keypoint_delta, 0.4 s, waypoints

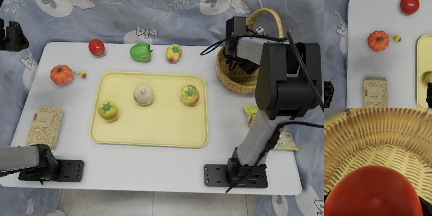R 346 645 508, 65 68 34, 49 -3 -87, 73. L -395 408 375, 0 89 46, 100 2 -4, 94. Camera 724, 0 90 43, 100 0 0

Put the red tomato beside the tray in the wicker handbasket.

R515531509493505495492507508 L500500500
